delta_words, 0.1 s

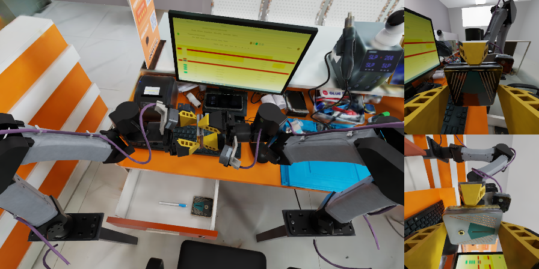R 4 489 299, -100 1 -2, -1 -100 2, 78. L -16 488 303, 100 2 1, 1 -1 -100, 74. Camera 707, 1 86 52, 100 -1 0

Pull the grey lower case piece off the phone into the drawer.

R right 0 close 14 L left 27 near 3 ccw 2 close 14
